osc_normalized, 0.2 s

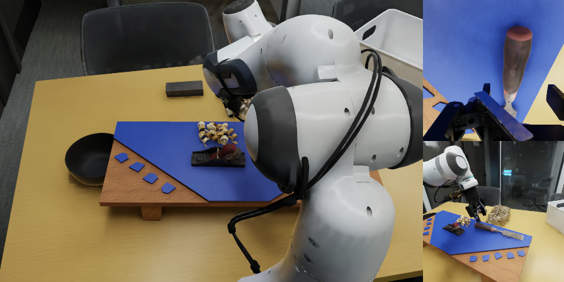R 547 -87 179, 1 -34 -94, 100 3 0, 68. Camera -253 185 920, 70 -9 -71, -13 -99 0

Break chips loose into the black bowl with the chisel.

[-0.004, -0.049, -0.141, -0.004, -0.004, -0.014, -0.55]
